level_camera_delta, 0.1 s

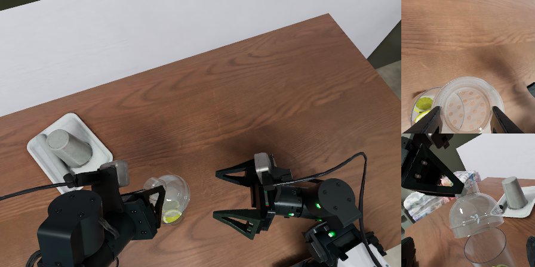R 39 502 96, -99 -2 11, 9 42 90, 90. L -96 491 94, 35 65 67, 87 -50 3, 40. Camera 760, 0 91 40, 100 0 0

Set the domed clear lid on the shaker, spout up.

R512527494521504488501 L498504489505503528494
